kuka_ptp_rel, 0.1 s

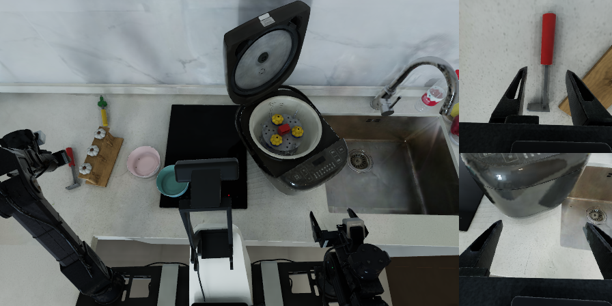R joints 1 -1 0 6 2 -1, 130 -324 387, 90 5 -42, 6 -100 2, 101. L joints 36 106 -61 5 -14 6, 358 541 287, 39 17 -91, 38 -93 -1, 44. Camera 20 -43 1116, 39 0 -92, -3 -100 -1

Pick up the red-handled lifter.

R: PTP_REL {A1 1.85, A2 4.41, A3 -3.97, A4 0.71, A5 -0.84, A6 2.47}
R: GRIP(60.2)
L: PTP_REL {A1 -0.52, A2 1.74, A3 0.43, A4 -2.43, A5 -0.68, A6 -0.82}
L: GRIP(37.7)
